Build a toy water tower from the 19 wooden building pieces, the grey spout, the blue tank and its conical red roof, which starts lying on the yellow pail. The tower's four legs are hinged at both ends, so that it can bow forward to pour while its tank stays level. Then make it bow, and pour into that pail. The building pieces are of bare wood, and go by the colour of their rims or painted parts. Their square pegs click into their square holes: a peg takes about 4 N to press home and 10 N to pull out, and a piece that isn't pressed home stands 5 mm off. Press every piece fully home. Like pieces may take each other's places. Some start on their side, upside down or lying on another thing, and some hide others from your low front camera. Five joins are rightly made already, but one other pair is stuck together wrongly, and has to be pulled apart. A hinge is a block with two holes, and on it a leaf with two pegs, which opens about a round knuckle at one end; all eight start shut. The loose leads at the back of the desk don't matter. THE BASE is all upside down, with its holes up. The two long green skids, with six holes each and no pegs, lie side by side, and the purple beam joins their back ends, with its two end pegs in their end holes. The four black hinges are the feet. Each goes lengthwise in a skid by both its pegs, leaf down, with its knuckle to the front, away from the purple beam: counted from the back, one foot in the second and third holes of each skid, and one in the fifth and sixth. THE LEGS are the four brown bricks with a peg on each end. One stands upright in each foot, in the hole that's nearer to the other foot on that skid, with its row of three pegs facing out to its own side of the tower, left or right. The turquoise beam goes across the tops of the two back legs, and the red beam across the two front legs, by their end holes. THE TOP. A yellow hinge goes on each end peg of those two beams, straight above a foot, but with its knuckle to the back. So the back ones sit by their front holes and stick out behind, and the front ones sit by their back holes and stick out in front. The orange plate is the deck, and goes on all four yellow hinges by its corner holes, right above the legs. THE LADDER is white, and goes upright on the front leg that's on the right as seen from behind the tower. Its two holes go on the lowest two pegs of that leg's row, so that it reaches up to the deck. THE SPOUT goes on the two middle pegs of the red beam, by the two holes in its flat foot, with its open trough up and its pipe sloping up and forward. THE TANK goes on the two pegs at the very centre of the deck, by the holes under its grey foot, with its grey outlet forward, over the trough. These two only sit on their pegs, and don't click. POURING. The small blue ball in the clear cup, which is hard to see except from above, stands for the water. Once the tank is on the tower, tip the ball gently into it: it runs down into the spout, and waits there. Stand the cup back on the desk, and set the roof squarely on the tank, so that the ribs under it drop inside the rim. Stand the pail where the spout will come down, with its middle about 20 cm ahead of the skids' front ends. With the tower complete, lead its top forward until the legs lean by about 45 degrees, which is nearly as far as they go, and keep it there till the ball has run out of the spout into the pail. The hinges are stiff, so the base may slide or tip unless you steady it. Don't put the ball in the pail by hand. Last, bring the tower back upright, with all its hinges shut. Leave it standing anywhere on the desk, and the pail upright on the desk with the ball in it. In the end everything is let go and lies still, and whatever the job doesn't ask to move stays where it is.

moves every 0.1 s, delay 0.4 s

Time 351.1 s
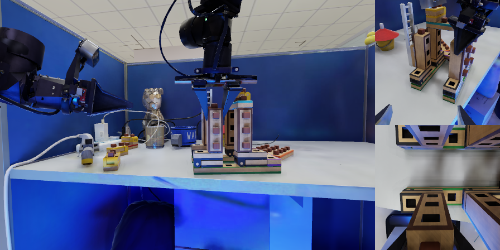C502 R514503346500597524600500502033 L469495340588514546546499411056

R501496501
R501495501
R501495501
R501495501
